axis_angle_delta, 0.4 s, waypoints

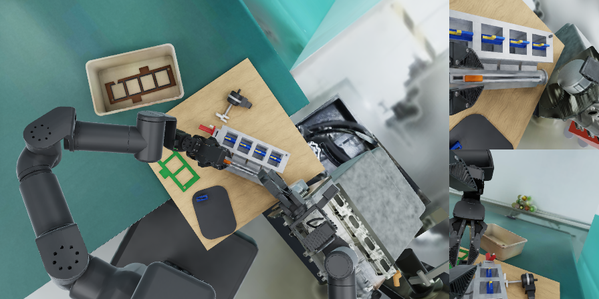R 413 -60 264, 33 92 -23, 17 -30 -94, 100. L 382 48 139, 8 -61 -79, -99 -12 0, 25. Camera 356 33 1532, 4 3 -100, 50 -87 0

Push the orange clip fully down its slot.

right position: 0.0 0.0 0.0; gripper: 10.0
left position: -0.2 -0.3 -1.7; rotation: -0.44 0.55 -0.71 0.3; gripper: 2.4
